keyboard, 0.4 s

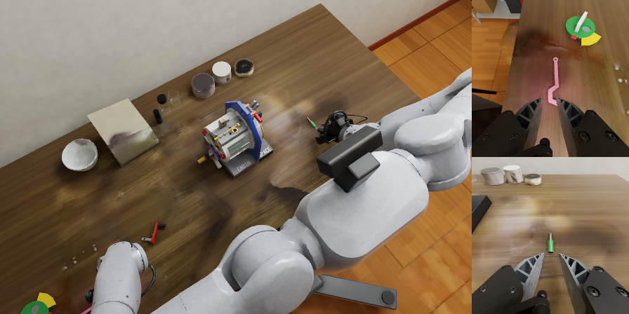R 299 1097 620, -35 71 62, 87 -1 50, 25. L -362 1092 54, -39 88 -28, -57 0 82, 21. Camera 1134, 0 91 42, 100 0 0

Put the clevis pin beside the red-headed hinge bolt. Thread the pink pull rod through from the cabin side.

R> a5 f12 w9 q1 x1 L> a5 f14 s3 x1
